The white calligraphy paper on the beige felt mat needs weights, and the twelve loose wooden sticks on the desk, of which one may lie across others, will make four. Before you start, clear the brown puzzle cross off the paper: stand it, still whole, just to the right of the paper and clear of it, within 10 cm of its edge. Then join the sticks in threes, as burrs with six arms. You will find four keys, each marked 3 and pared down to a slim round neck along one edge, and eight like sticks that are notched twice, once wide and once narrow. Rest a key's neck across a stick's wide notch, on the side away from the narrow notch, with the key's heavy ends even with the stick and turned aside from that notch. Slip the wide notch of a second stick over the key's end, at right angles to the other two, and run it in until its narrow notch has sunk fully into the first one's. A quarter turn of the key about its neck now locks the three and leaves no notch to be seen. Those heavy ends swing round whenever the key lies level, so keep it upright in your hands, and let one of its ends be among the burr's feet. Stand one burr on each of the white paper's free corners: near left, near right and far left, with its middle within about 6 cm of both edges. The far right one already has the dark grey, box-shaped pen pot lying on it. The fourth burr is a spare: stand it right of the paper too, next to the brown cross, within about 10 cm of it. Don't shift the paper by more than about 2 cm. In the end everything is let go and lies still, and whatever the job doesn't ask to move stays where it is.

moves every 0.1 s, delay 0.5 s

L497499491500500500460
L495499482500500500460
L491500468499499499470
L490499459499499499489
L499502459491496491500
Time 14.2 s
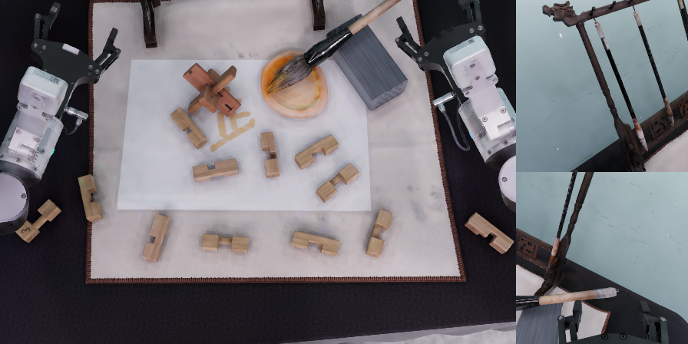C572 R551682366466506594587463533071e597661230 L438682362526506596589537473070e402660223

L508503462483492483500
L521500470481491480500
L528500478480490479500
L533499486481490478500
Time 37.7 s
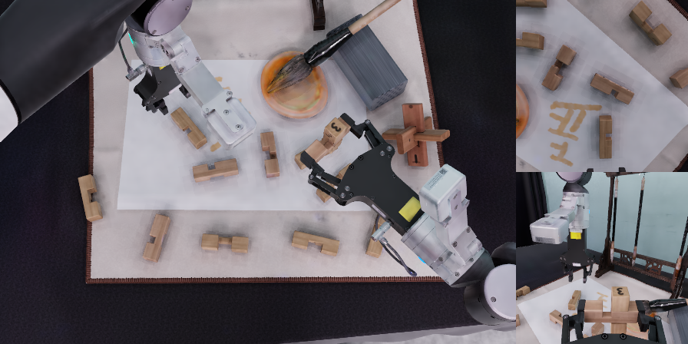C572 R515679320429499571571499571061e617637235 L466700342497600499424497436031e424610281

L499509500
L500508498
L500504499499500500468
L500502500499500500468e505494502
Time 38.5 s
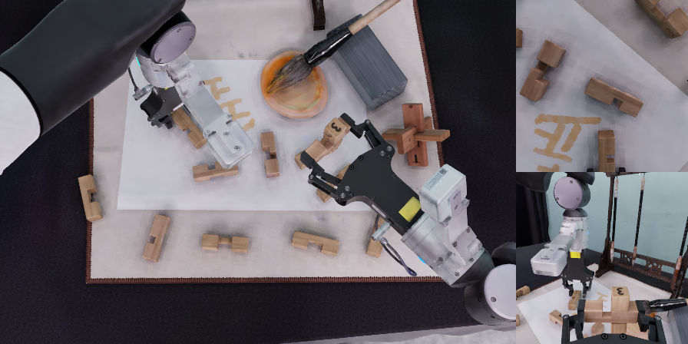C572 R515679320429499571571499571061e617637235 L466712341496600500422497437025e428613282

L503471499501502495490
L507465496501504490490
L509466495503506480490
L512471493505508471490e450486480
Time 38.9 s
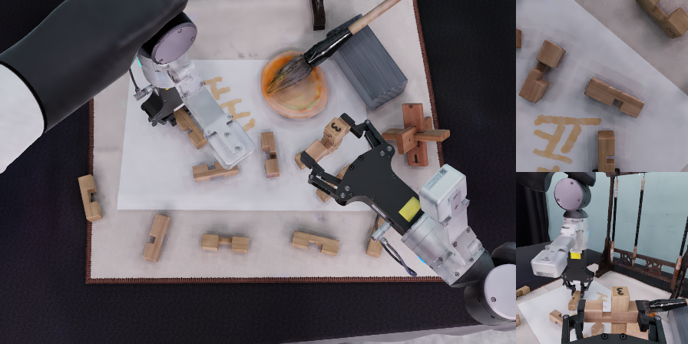C572 R515679320429499571571499571061e617637235 L466712341496600500422497437017e428611282

L509474491507505468490e445494473
L509475490509502468490
L511477488511498468490
L512479486512496469490
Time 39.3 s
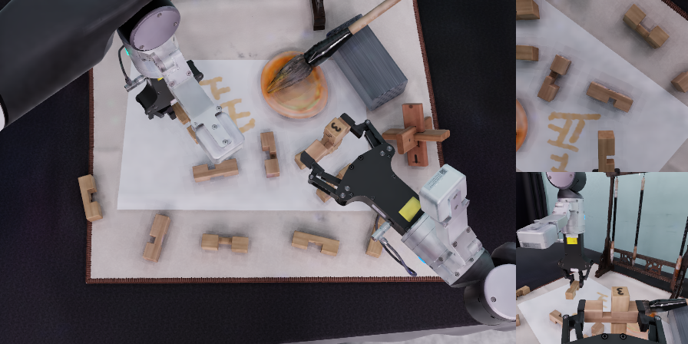C572 R515679320429499571571499571061e617637235 L468701340508600501419507441017e420606280

L512480485514494471490
L512480485515492472490
R492500500 L513480484518490474490
R484500500 L512481484519488476490
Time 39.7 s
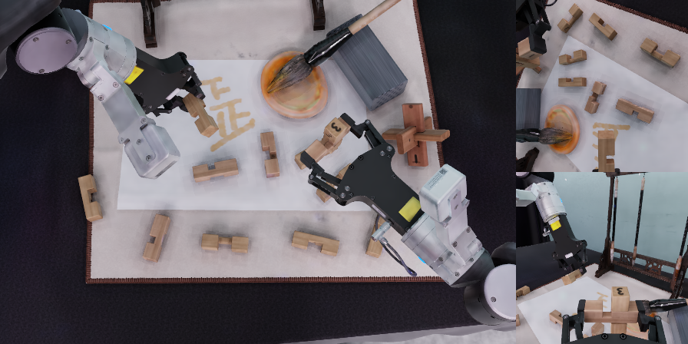C572 R515679320429499571571499571061e617637235 L475689337552585512429551451017e400605269

R471499499 L514481481521488480490
R464498500 L514481482524487483490
R463496500 L516481482524489487490e503528491
R467497500 L516483483524490491490e508530497
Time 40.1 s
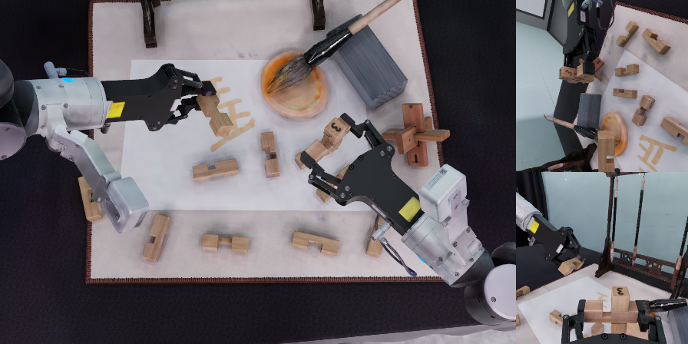C572 R515679320430500571571499570061e617638235 L480679334579550536462586464017e386611255

R476498501 L518483483519493494490
R482497501 L521486481513496498490
R491498501 L514497488507498499490
R495498500 L508512493
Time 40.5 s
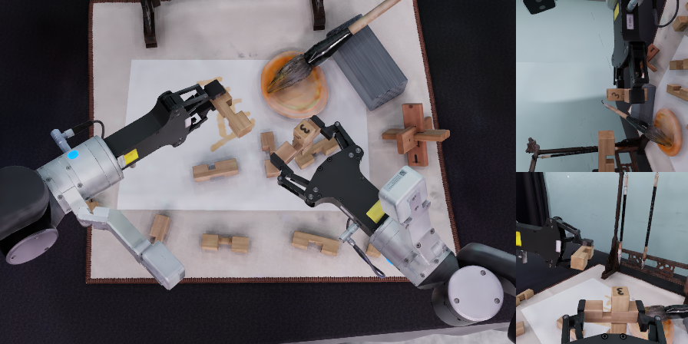C572 R505680320430500571571499570061e613643238 L485669329578509561492600496017e383619247

R499499501 L502513498
R499498501 L501505498
R499498501
R498498501
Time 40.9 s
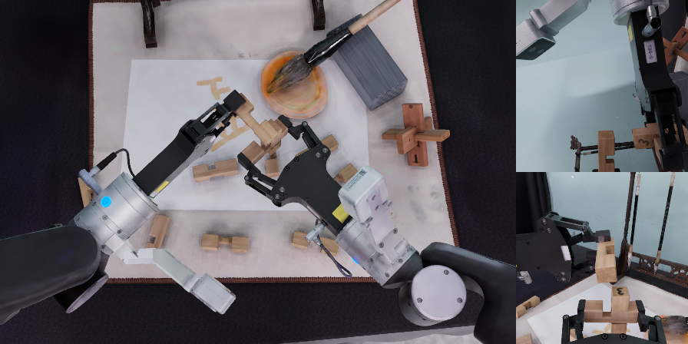C572 R496680320430500571571499570061e608647240 L491662324572487568497598522017e386628247

hold
hold
hold
hold
